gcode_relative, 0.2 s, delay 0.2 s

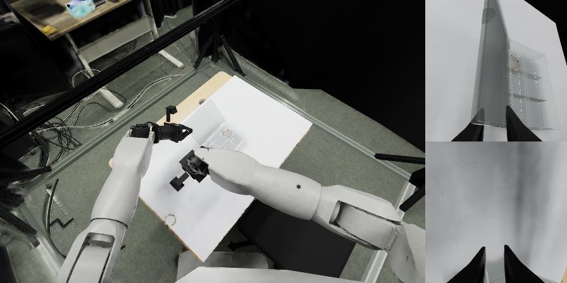R 452 146 98, 21 22 -95, 63 72 31, 18. L 625 176 104, 44 -73 -53, -51 -69 52, 21. Base. Camera 154 60 865, 48 1 -87, 3 -100 0

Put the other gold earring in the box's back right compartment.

T1 G91 G1 X-18.2 Y6.3 Z-0.7 A-1.6 B0.6 C-0.6 S20.0
T2 G91 G1 X0.0 Y0.0 Z0.0 A0.0 B0.0 C0.0 S21.2
